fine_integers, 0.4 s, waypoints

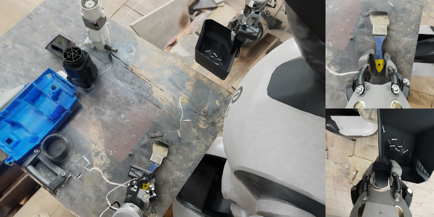R 166 -480 125, 2 40 -92, 100 3 3, 39. L 274 144 28, 5 -77 -64, -100 -7 1, 24. Camera 165 254 984, 17 -37 -92, -91 -41 0
16623,-47989,12500,-19643,-20444,-4453,3935,27357,14437,2812,17663,-16392,8266,2392

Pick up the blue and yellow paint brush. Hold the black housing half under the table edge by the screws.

19271,-37783,12850,-20251,-19888,-4623,0,27312,14425,2288,17651,-16384,8266,0
